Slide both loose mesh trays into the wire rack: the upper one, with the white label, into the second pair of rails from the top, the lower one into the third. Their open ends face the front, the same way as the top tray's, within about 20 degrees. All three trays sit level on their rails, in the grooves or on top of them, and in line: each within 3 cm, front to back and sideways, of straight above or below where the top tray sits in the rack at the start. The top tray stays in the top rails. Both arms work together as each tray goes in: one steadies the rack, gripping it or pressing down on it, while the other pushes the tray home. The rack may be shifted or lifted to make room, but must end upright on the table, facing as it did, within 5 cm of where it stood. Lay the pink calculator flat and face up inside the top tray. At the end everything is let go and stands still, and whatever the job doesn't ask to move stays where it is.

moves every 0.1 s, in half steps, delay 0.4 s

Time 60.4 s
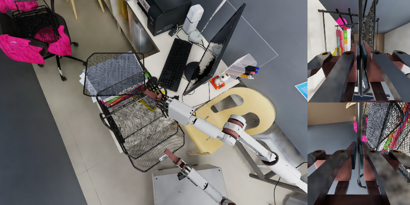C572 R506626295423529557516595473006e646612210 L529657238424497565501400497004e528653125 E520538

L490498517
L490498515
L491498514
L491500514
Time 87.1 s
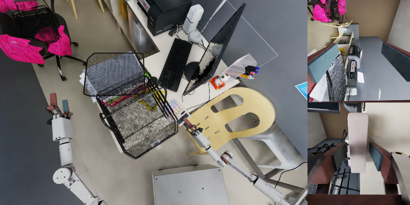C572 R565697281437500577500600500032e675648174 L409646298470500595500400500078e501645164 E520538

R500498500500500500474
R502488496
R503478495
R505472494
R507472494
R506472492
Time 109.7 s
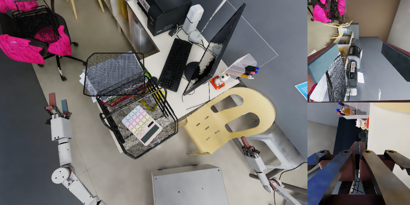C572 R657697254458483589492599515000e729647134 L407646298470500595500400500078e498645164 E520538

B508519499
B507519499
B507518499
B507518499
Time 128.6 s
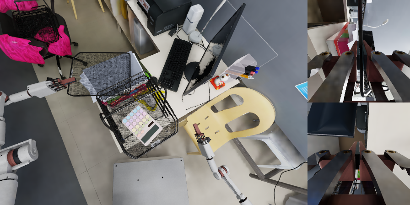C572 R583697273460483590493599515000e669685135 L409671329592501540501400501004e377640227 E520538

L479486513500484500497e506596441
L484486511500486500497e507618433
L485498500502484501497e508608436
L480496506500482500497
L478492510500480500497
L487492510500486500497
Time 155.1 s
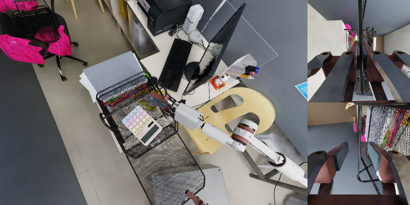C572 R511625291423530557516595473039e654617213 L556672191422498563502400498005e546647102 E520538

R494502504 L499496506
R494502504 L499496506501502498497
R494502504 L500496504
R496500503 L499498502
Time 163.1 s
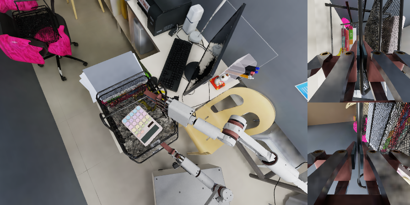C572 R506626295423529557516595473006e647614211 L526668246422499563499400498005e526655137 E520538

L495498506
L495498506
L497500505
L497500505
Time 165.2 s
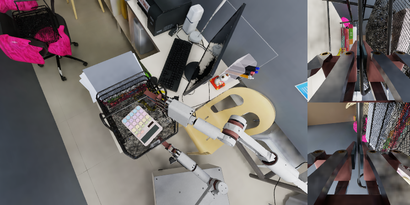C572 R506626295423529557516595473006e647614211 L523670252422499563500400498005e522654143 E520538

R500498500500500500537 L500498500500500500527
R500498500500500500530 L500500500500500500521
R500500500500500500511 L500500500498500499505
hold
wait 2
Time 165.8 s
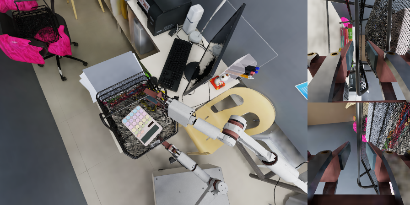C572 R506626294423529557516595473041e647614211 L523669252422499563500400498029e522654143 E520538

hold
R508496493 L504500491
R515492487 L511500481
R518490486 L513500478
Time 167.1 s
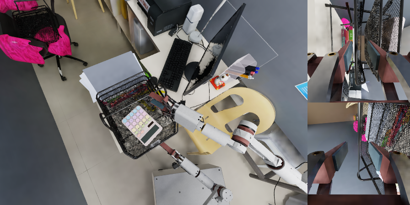C572 R511624289423530557517595474041e652620209 L526668245422499563500400498030e524655139 E520538

R512494495 L506498487
R510496494 L505500489
R507496495 L507500490e512500484
R507496495 L506500492e512498484
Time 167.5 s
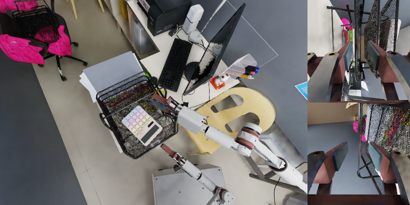C572 R514623287423530557517595474041e654622209 L528668242422499563500400498030e525655137 E520538

R506496496 L504502491
R506498496 L504498491
R506498496 L504498493
R504496495 L503500495
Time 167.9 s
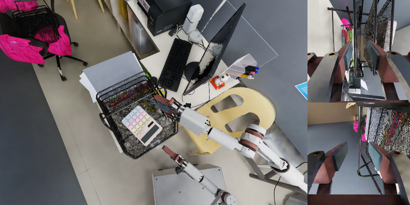C572 R515622286423530557517595474041e656623208 L530668240422499563499400498030e526655135 E520538

R504498497 L503500495
R504498497 L503500495
R504498497 L502500496
R504496497 L502498496
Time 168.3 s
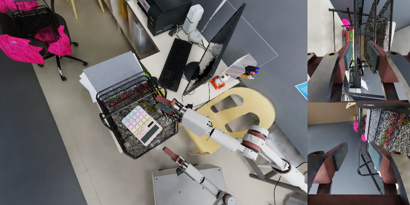C572 R517621285423530557517595473041e657624208 L530668239422499563499400498030e527655134 E520538

R504498497 L503498495
R504498497 L504500495
R504498500 L504500497e510498489
R504498500 L502498496e508498488
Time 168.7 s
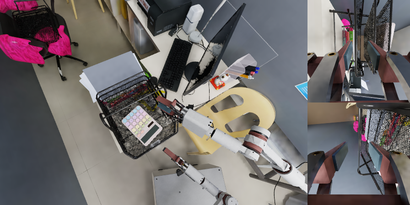C572 R517621284423530557517595474041e657624208 L530668238422499563499400498030e527655133 E520538

R504498497 L505500494
R504498497 L503500495
R504498497e509496509 L503500495
R504498497e509496509 L502500496
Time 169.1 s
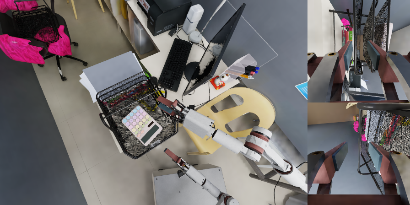C572 R518621284423530557517595474041e658625208 L532667237423499563499400498030e528655132 E520538

hold
hold
hold
hold
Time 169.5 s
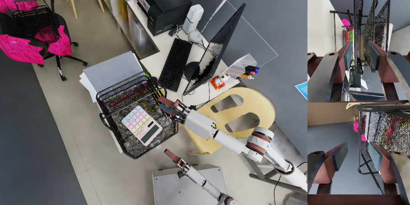C572 R519620284423529557516595473041e659625208 L532668237423499563499400498030e528655131 E520538

hold
hold
hold
hold
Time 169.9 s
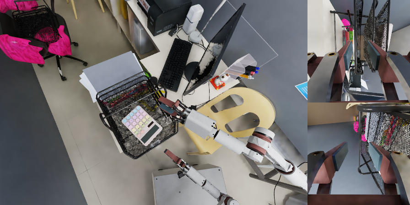C572 R519620284423529557516595473041e659625208 L532668237422499563499400498030e528655131 E520538

hold
hold
hold
hold
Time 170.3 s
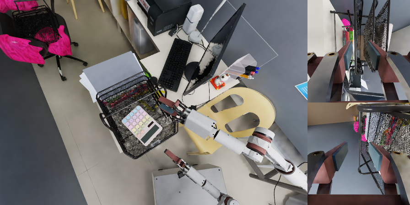C572 R519620284423529557516595473041e659625208 L532668237422499563499400498030e528655131 E520538

hold
hold
hold
hold
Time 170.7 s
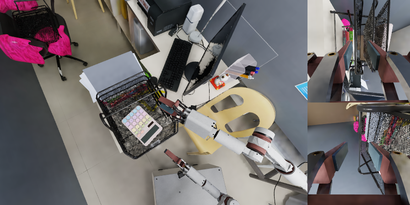C572 R519620284423529557516595473041e659625208 L532668237422499563499400498030e528655131 E520538

done
